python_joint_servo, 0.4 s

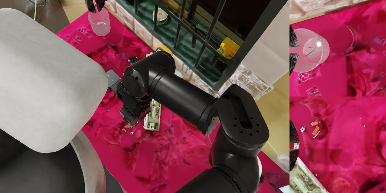R joints -79 -9 105 -102 -97 74 -25, 255 10 60, -1 0 -100, 100 0 -1, 8. L joints -82 72 -101 -91 -3 6 -67, 439 435 125, -1 0 -100, -97 26 0, 9. Camera 119 -177 939, 24 25 -94, 73 -69 0
right.servo_j([-1.385, -0.159, 1.827, -1.785, -1.698, 1.298, -0.430])
right.gripper.move(0.008)
left.servo_j([-1.426, 1.264, -1.756, -1.582, -0.050, 0.106, -1.177])
left.gripper.move(0.009)

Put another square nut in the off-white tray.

right.servo_j([-1.541, -0.122, 2.012, -1.891, -1.174, 1.165, 0.128])
right.gripper.move(0.000)
left.gripper.move(0.008)
